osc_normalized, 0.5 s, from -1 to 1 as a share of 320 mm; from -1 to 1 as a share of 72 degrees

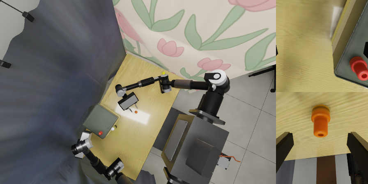R 383 -40 62, -58 33 -75, -50 -87 0, 51. L 567 296 294, 6 10 -99, 20 -98 -9, 81. Camera 353 -54 1359, 5 -11 -99, -90 -43 0

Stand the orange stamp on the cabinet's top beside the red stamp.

[-0.066, 0.038, -0.086, 0.002, 0.002, -0.002, 0.75, 0.000, 0.000, 0.000, 0.000, 0.000, 0.000, -1.00]
